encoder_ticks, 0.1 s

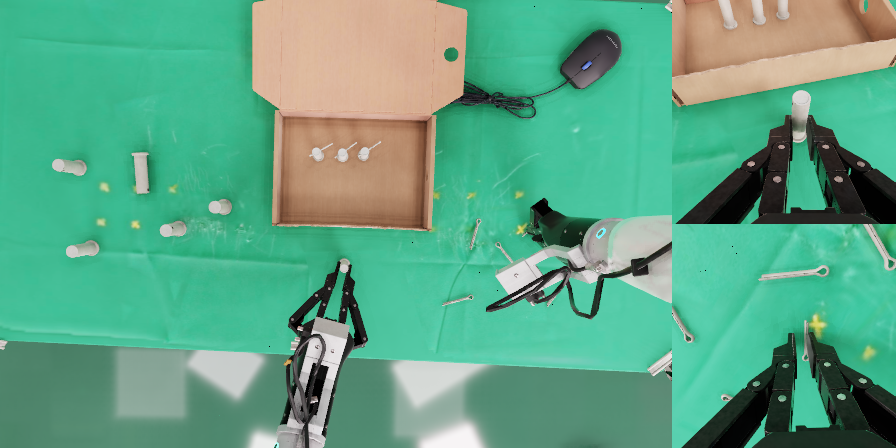R joints 87 -69 -72 31 -110 -64 -28, 411 -302 16, 0 -1 -100, 80 60 -1, 11. L joints -24 81 67 -71 71 -47 -8, 347 0 34, 78 -20 -59, -25 -97 1, 13. Camera 455 -1 871, -4 1 -100, 1 -100 -1
3042,1265,1226,2404,802,1318,1731,11,1774,2973,2812,1235,2858,1516,1962,13

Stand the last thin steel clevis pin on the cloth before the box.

3040,1255,1231,2385,808,1324,1717,10,1754,2966,2857,1239,2837,1488,1943,27
